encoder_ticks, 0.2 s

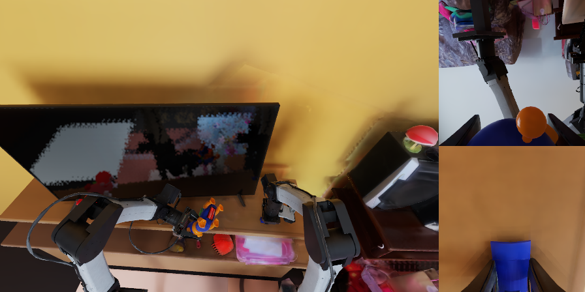R joints 12 109 67 -48 0 106, 317 -240 13, -1 0 -100, -100 6 1, 25. L joints -23 104 46 -11 77 -106, 215 38 101, -31 -92 -22, 94 -34 9, 51. Camera -57 -34 836, 70 3 -71, 6 -100 2
2189,3288,2806,1500,2047,3249,25,1781,3235,2574,1924,2920,836,51

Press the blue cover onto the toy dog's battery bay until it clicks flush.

2199,3215,2838,1414,2032,3230,21,1781,3235,2574,1924,2920,836,14
